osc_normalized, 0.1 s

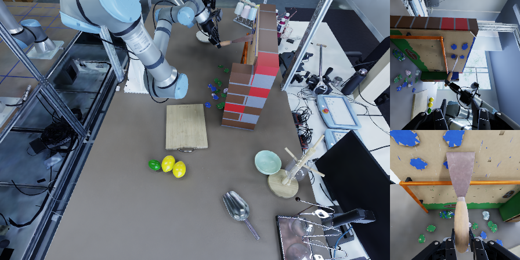R 500 4 305, 58 -10 -81, -16 -99 1, 29. L 429 304 352, 34 -94 3, 0 4 100, 54. Camera 420 -1129 1000, -3 58 -82, 100 6 1

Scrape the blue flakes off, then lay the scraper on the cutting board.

[0.003, -0.002, 0.017, 0.000, 0.000, 0.000, 0.99, 0.000, 0.000, 0.000, 0.000, 0.000, 0.000, -0.25]
